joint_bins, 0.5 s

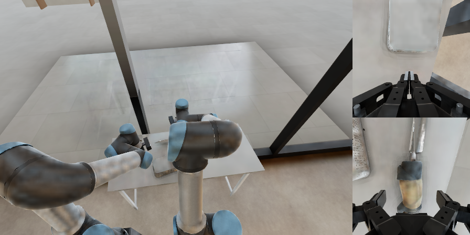R joints -183 -64 106 -132 -90 257, 585 -146 97, 0 0 -100, 98 18 0, 85. L joints -210 -79 128 -131 -105 44, 382 112 92, -25 -16 -95, -91 -28 29, 1. Camera -82 -67 1021, 66 -4 -75, -10 -99 -3

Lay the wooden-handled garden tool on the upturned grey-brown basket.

128 135 131 118 128 126 255 135 124 129 134 129 136 1
